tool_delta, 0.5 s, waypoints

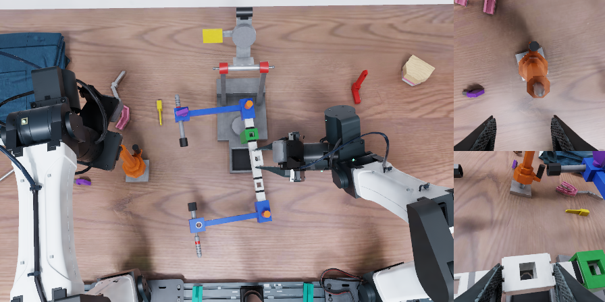R 71 777 259, -94 32 8, -2 -29 96, 35. L -234 690 245, 4 97 23, 97 1 -24, 39. Camera 891, 0 94 33, 100 0 0

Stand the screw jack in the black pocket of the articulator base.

R500500500500500500465 L504500518467530580501
